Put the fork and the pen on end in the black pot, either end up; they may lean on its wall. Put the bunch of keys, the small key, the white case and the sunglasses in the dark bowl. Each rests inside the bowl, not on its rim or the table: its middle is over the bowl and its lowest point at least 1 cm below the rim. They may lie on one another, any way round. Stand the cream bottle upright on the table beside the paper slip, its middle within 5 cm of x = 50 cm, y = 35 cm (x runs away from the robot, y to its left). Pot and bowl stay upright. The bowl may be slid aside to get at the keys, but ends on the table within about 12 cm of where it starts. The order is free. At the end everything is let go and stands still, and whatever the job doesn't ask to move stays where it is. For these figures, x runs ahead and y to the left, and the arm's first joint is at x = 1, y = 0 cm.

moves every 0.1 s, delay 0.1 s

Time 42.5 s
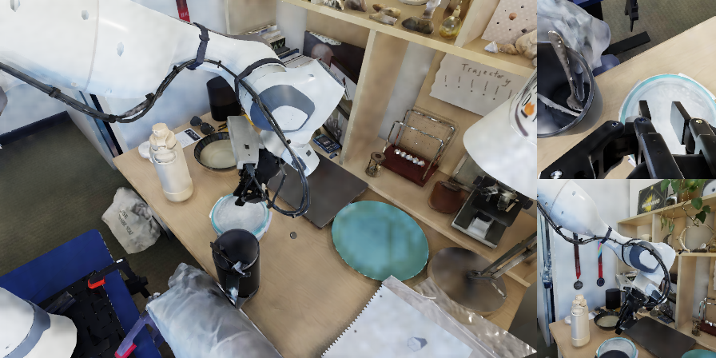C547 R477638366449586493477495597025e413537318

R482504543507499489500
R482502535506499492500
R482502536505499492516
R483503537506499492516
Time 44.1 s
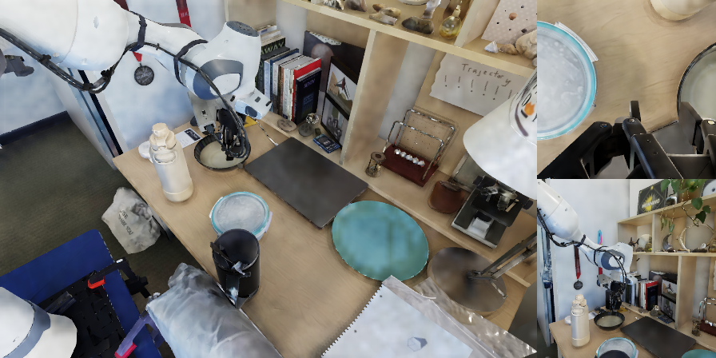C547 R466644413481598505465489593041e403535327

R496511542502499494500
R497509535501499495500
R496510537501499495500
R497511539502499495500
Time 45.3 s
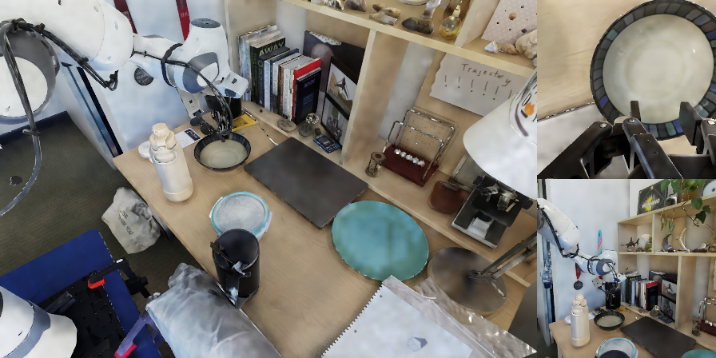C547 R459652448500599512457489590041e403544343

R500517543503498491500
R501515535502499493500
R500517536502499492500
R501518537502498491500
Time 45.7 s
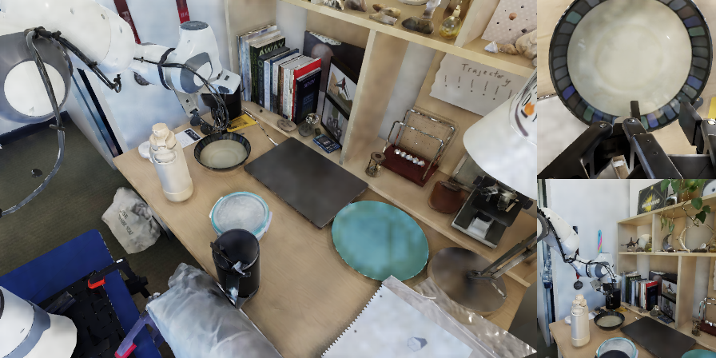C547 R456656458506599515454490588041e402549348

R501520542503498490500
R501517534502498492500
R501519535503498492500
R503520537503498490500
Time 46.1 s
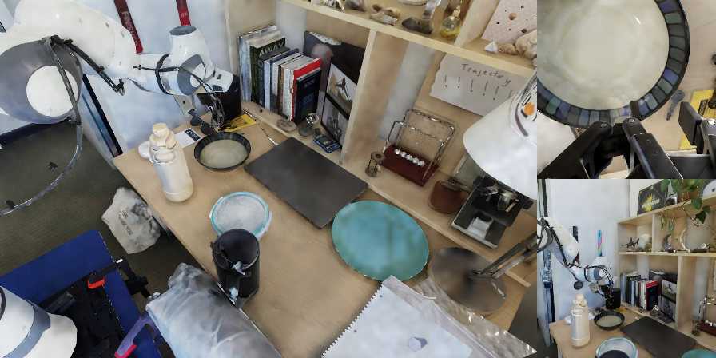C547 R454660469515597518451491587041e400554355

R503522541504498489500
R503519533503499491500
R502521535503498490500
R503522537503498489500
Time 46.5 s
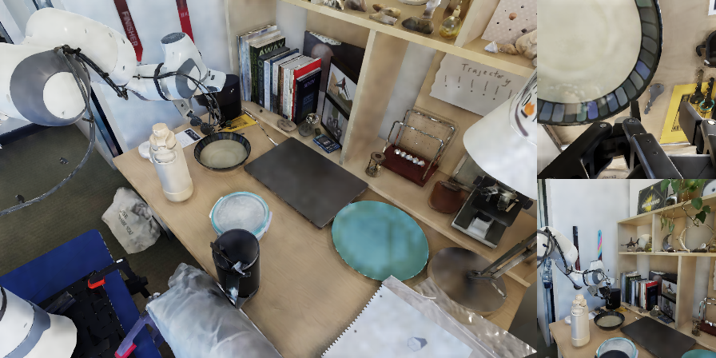C547 R452665479523595523447493585041e397561361

R504524541504497488500
R504521534503498490500
R504523534503498490500
R505522532503498489500
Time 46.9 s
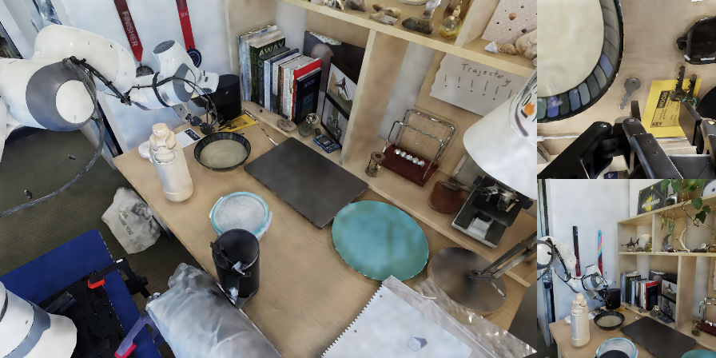C547 R450670489532591527444495583041e394570367

R506520531504498489500
R506519528504499490500
R506517523503499492500
R507514519502499494500
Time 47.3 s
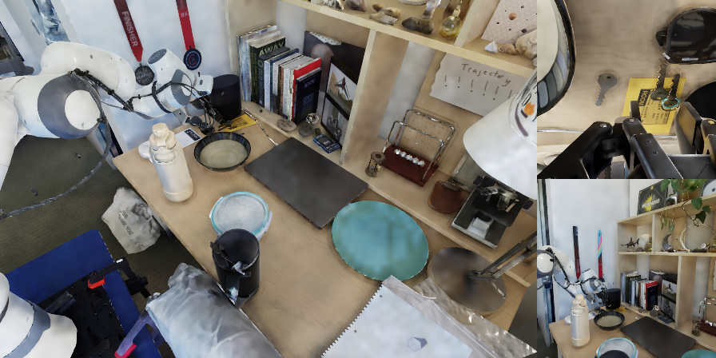C547 R448675498540586531441498581041e391579372

R508512515502500495500
R509510512502500495500
R509510510502500496500
R508510509501500496500
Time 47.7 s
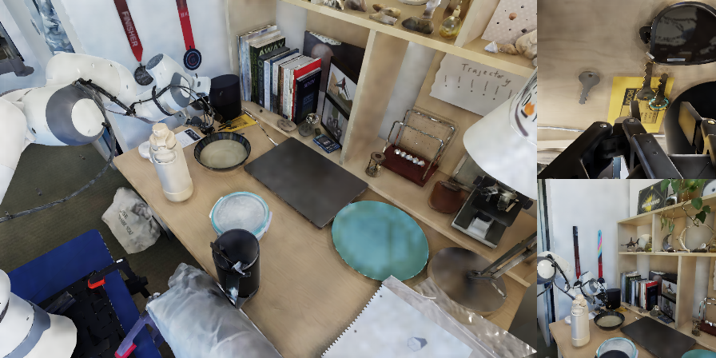C547 R448677503543583534440499580041e389587374

R508510508501500496500
R508510508501501496500
R508508505501501497500
R508507502
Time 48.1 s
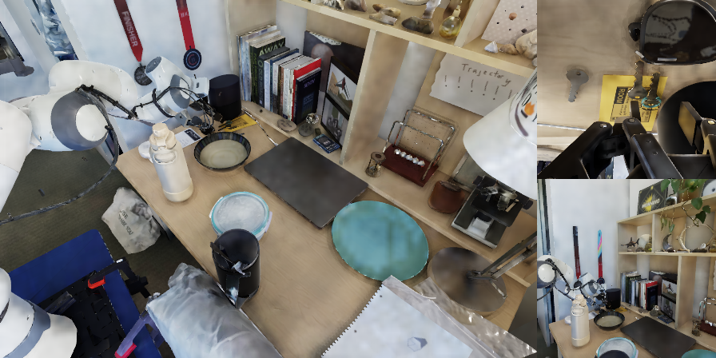C547 R448679506545582535439500579041e389590375

R509506499
R509504498
R508503498
R507503498
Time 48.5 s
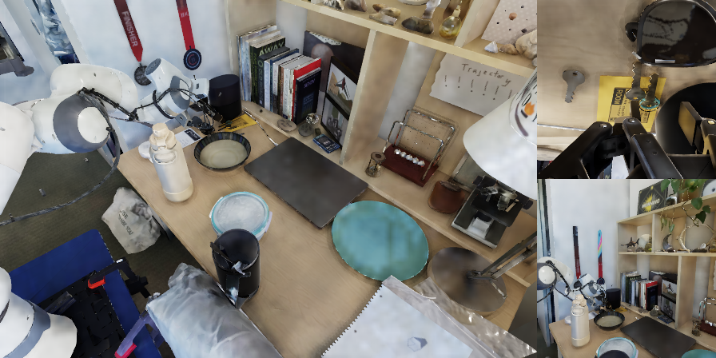C547 R448679506546581536439500579041e389592375

R506503498
R506503498
R506502498
R505502498
R504502498
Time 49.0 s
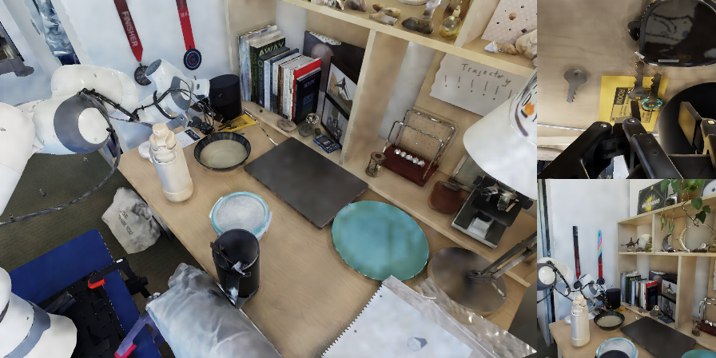C547 R449680506547581536439500579041e389593375

R503502499
R503501499
R503501499
R504504497
R505506496500499501500
R505507495
R506509495
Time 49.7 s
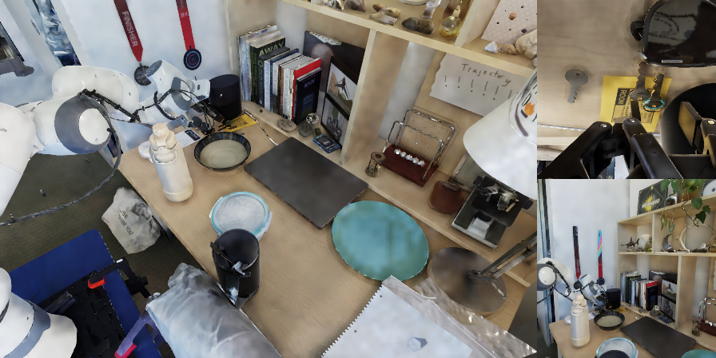C547 R449680506547581536439501579041e389593375

R505511495
R504510496
R504511497
R504510498
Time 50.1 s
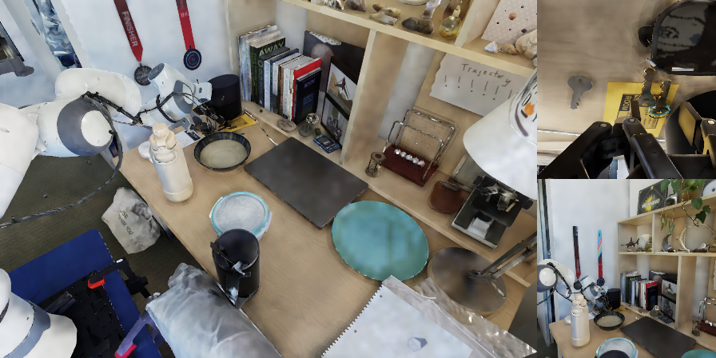C547 R450683505547581536439501579041e390595375

R504509500
R503509500
R503510500
R503510500
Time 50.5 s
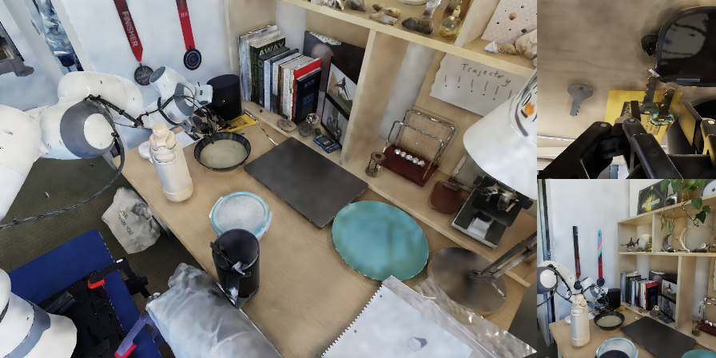C547 R451685505547581535439501579041e390596375

R503510500
R503509500
R503509499
R502511498
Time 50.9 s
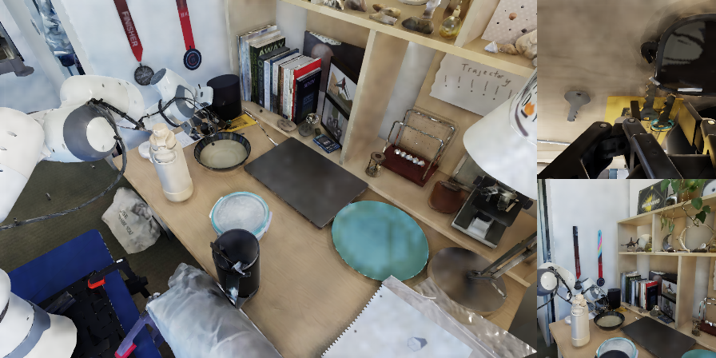C547 R451687505547581536439501579041e390598375

R502514498
R500500500500500500500
hold
hold
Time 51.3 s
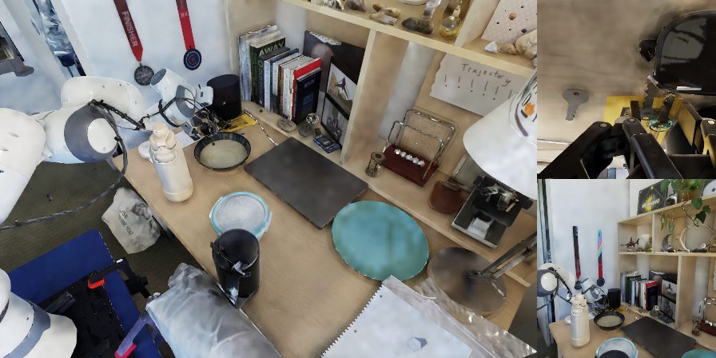C547 R451687506547580536439501579041e390599375

hold
R500502498500500500460
R500502498500500500460
R500502498500500500463
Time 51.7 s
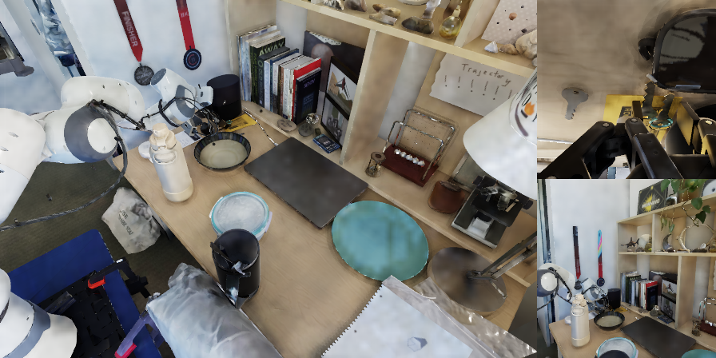C547 R451686506547580537438500579028e390599375

R500502497499500500472
R500503497499500501475
R499503498499500501475
R499503498499500501475
R499503498
R499503498
R499503498
R499503498
R498493497
R497484496
R495469495
R494455494
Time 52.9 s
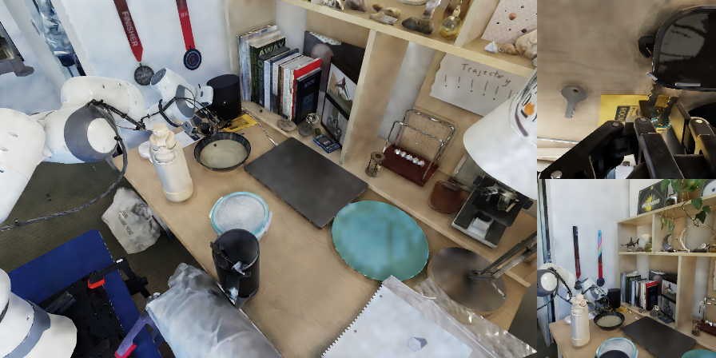C547 R451686506548580537439500579025e390598375

R492449493499500501477
R491453490498500501484
R492469487497500501491
R500500500500500500500
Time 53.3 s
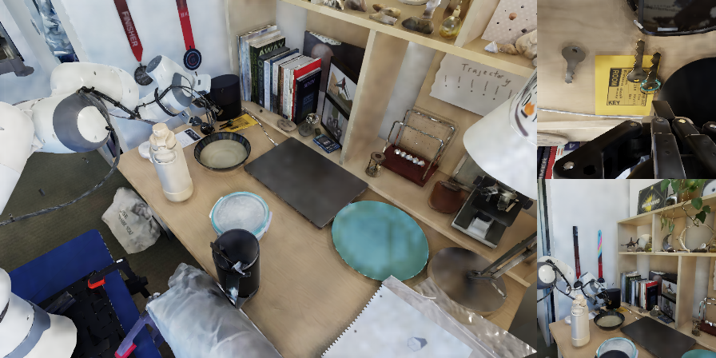C547 R451674508548579539439498579001e389591375

R500500500
R501502500
R501497502
R501493503
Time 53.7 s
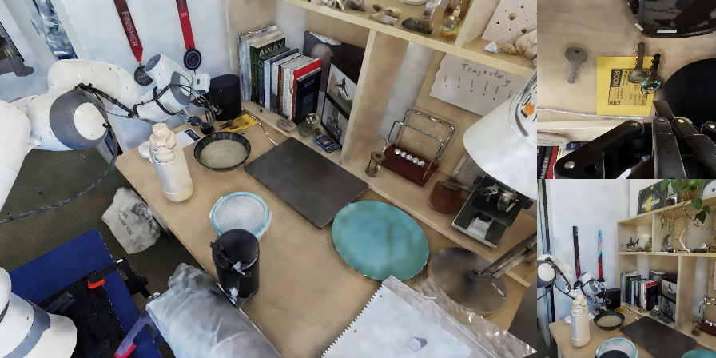C547 R450674507548579538439499579001e389590375

R501493503
R501494503
R501494502
R501495502
R503501498500502501500
R504507495499504501500
R504508495499505501500
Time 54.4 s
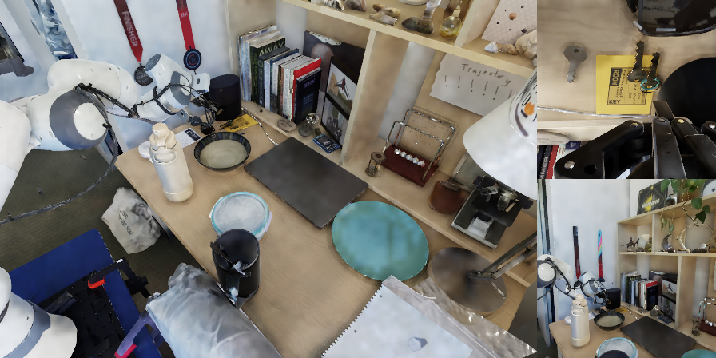C547 R450674507548579538439498579001e389590375

R504510496499505501539
R504509498499504501539
R504508499499503501536
R504506500500503501527
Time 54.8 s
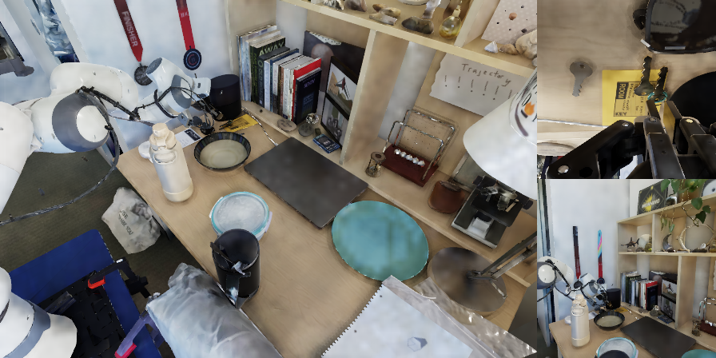C547 R450678506548580535441499581017e389592375

R504505502500503501519
R505505502500503501510
R505506503
R504505503
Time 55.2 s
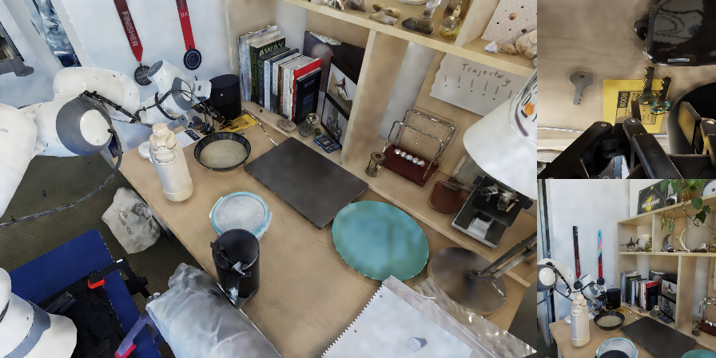C547 R451681505548581534442500582040e389595375

R504502503
R503499502
R503497502
R503496502
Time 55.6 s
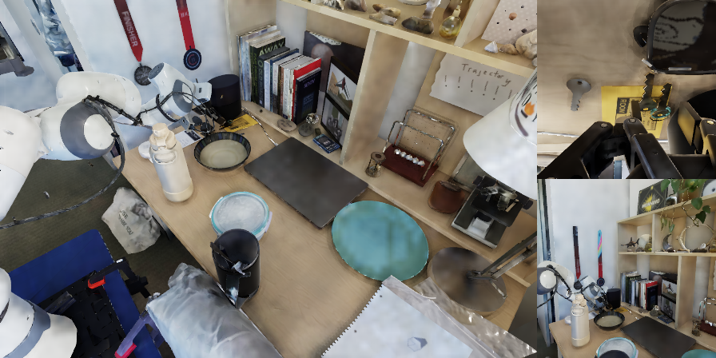C547 R451683506549581534442500582040e389597375

R503496501
R503496501
R503497500
R503497500
R503497500
R503497500
R503497500
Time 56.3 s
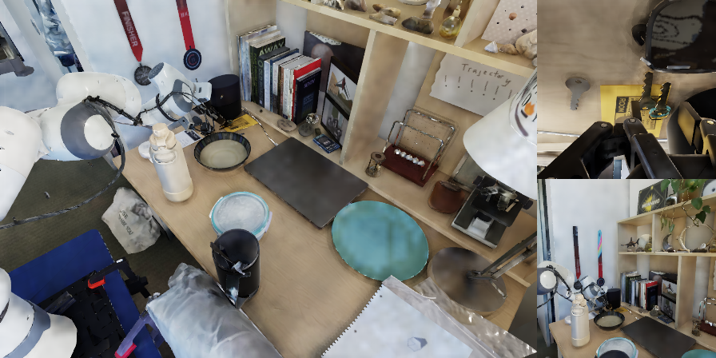C547 R451683506548581534443500582040e389597375

R503497501
R502498501
R502498501
R502498502
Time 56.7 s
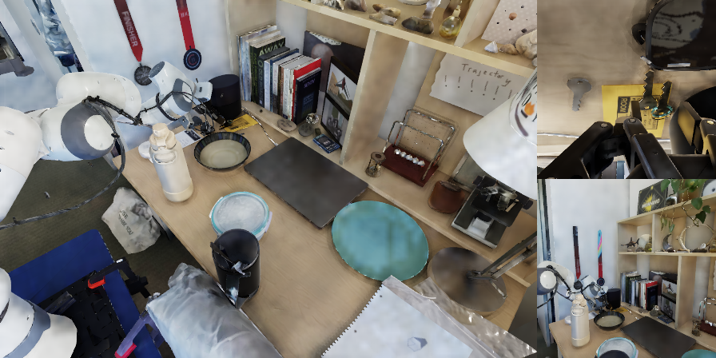C547 R451682506548581533444499583040e389597375

R502498502
R502498501501497499500
R501498501501495499500
R501498501501492499500
R500498501501490499500
R499497500501489500500
R498497498500489500500
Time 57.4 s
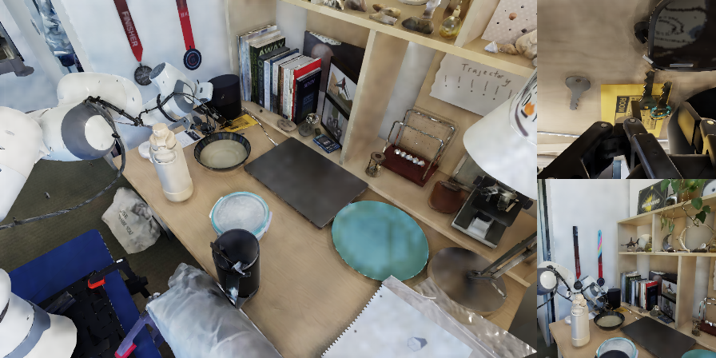C547 R452683506548581535441500581039e390597375

R496495498500491500500
R495494498500493501500
R494494497500494501500
R493494497500495501500
